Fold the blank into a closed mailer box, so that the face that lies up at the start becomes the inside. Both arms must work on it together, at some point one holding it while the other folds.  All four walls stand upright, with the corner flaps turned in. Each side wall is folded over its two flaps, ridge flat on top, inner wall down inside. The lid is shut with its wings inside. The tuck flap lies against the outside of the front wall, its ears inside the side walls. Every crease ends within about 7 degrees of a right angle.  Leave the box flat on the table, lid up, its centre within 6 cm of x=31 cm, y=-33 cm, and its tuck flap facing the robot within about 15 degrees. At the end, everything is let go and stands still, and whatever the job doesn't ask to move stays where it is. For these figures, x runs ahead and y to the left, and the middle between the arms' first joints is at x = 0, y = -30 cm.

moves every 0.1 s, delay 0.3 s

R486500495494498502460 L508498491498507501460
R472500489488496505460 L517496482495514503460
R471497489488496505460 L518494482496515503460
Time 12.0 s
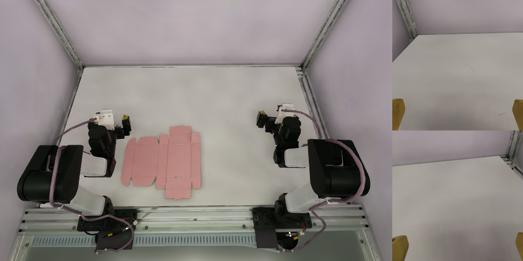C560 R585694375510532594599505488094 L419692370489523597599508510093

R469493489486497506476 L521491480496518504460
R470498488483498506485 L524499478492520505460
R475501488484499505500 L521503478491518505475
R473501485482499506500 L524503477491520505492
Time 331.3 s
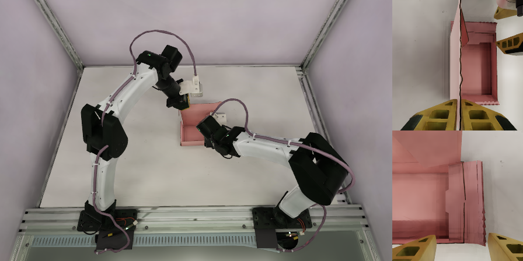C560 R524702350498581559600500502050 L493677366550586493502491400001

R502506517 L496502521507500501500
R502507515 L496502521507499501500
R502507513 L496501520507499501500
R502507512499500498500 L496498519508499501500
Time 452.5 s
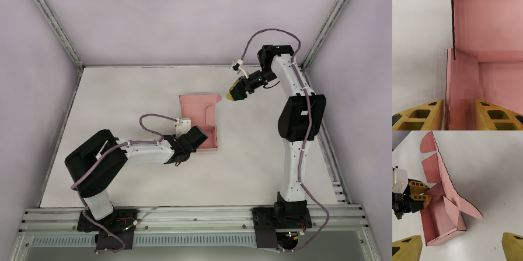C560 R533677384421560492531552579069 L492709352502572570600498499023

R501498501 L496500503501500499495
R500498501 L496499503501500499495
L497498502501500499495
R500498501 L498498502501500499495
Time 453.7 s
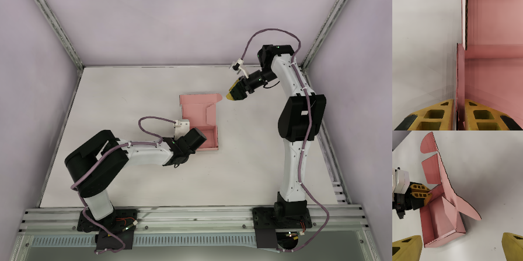C560 R533677384421560492531552579069 L491710352502571570600498499007

L499498501
hold
hold
hold
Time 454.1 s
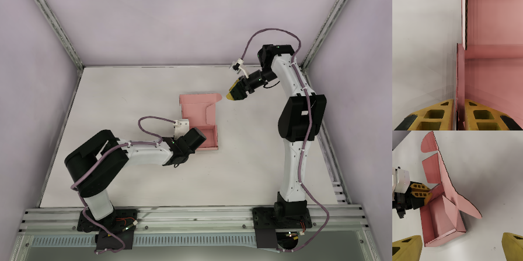C560 R533676384421560492531552580069 L491710352502571570600498499007

L501498499
L501498499
L501498499
L501499499
L501498499
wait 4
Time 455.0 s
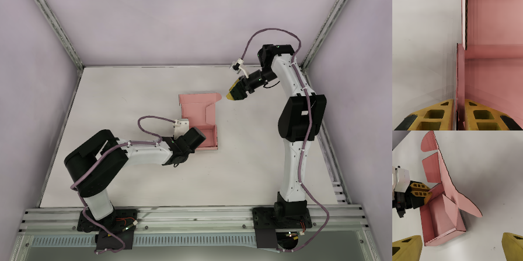C560 R533676384421560492531551580069 L490710353502571570600498499007

hold
hold
hold
hold
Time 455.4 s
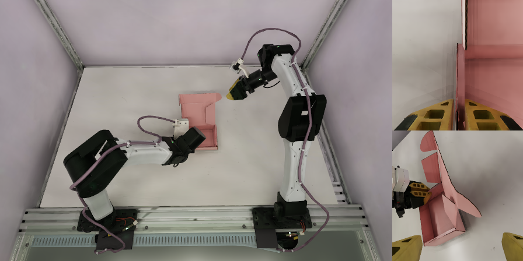C560 R533676384421560492531551580069 L490710352502571570600498499007

R494503500503497503500
R489505500506495506500
R485508499509493509500
R480510496510491511500
R478509495508492511500
R478506496507493510500
R481504497505495509500
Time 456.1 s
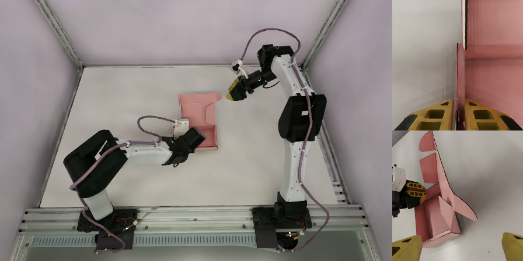C560 R532678385420559493528547584069 L490710352502571570600498499007

R486501497504496508500
R488502496502497507500
R488503495500498506500
R486505493499498505500
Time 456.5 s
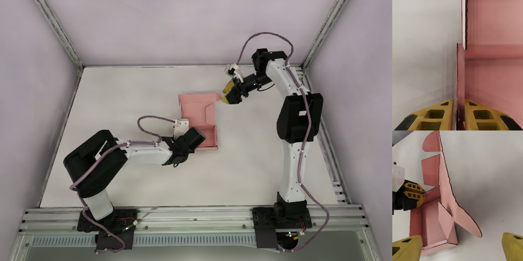C560 R528680385417556493521543588069 L490710352502571570600498499007

R485505493498498505500
R487503493498499504500
R491502494497499504500
R494501494497500504500
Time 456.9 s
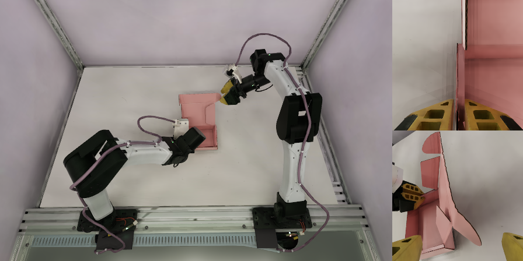C560 R525681385417555493519540590069 L490710352502571570600498499007

R494501495497500504500
R495501494497499504500
R495501494496499504500
R495502494496499504500
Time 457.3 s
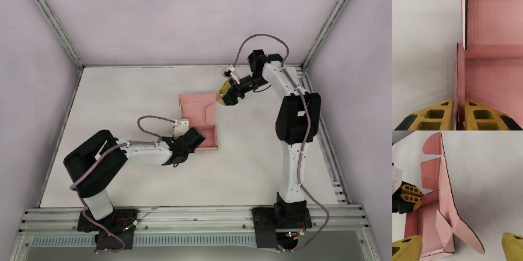C560 R524681385416555494519539590069 L490710352502571570600498499007

R496502495497499503500
R497503496
R499502499
hold
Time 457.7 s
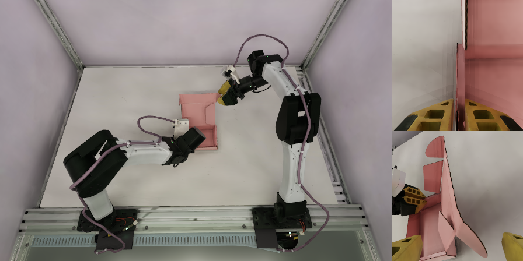C560 R523681384415552492517542589069 L490710352502571570600498499007

R501502500
R501502500
R501502500
R501502500
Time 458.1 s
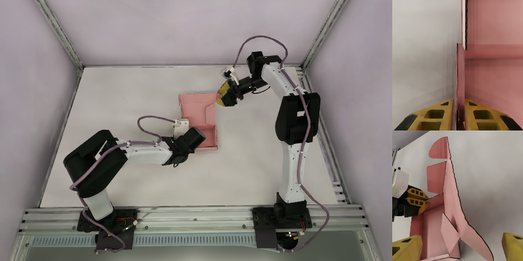C560 R523681384414551492516542589069 L490710352502571570600498499007

R501502500
R501502500
R501502500
R501502500
R501502500
R501502500
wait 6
R501503501499500499493
R502504502499500499493
R503503502496500500489
R504503502494500500493
R504503502491500500488
R504503500489500501492
R504502500491500501484
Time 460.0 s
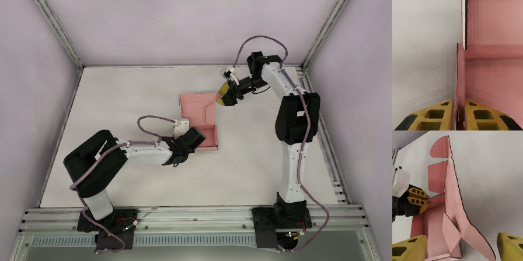C560 R523681384414551491516543589058 L490710352502571570600498499007

R504501499494500501487
R502500499496500501477
R501499500497501502483
R501500502498501502471
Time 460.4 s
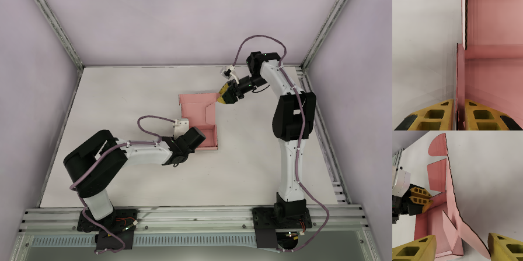C560 R523682384415551486516549586037 L490710352502571570600498499007

R500501502498501501479
R500501502499501501494
hold
R500500500500504498500
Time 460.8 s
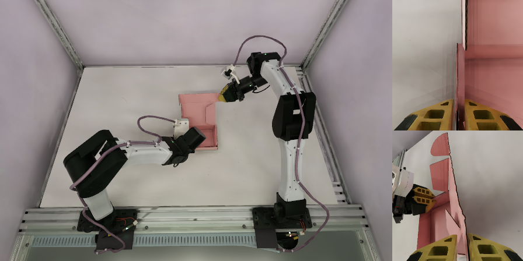C560 R524682383414550486515551585000 L490710352502571570600498499007

R500500500500507497500
R500499500501512493500
R499493499504515489500 L502499502
R498490501506518485500 L502499502
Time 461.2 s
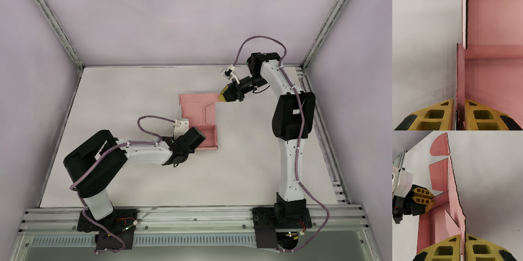C560 R524684383414549486517554582000 L490710352502572569600499499007

R497492504507520483500 L502499502
R497495508507521483500 L502499502
R498496510508522483500 L502499502
R498496510508523482500 L501499502
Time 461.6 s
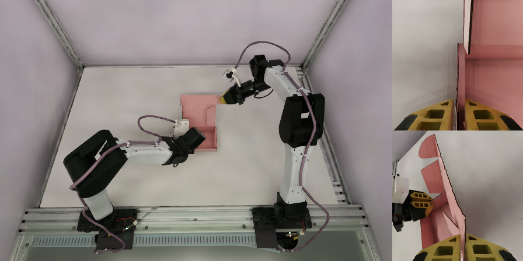C560 R525682380416555497533555577000 L490710352502572569600499498007

R498497509507523482500 L502499502
R498497509507524482500 L502499502
R499497508507524483500 L502499501
R500497507507524483500 L502499502
